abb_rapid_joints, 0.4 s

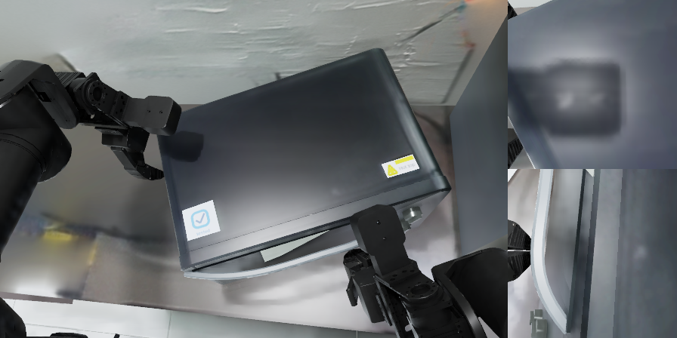R joints 122 -171 -75 -113 -109 3 -77, 247 162 196, 40 31 -86, 46 -88 -11, 0. L joints 107 109 87 -63 7 -23 -64, 428 499 207, 2 -21 -98, -98 17 -6, 85. Camera 153 196 883, 33 19 -92, 8 -98 -18
T_ROB_R: MoveAbsJ [122.0,-170.8,-75.3,-113.1,-109.2,2.9,-77.1], vmax, fine, tool0;
T_ROB_R: g_MoveTo 0.0;
T_ROB_L: MoveAbsJ [107.4,108.6,86.5,-62.6,7.3,-23.1,-64.0], vmax, fine, tool0;
T_ROB_L: g_MoveTo 84.8;

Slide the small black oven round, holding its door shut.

T_ROB_R: MoveAbsJ [122.2,-171.2,-75.6,-112.8,-109.3,3.1,-77.3], vmax, fine, tool0;
T_ROB_L: MoveAbsJ [106.2,110.2,87.6,-60.5,7.0,-23.2,-63.5], vmax, fine, tool0;
T_ROB_L: g_MoveTo 81.9;
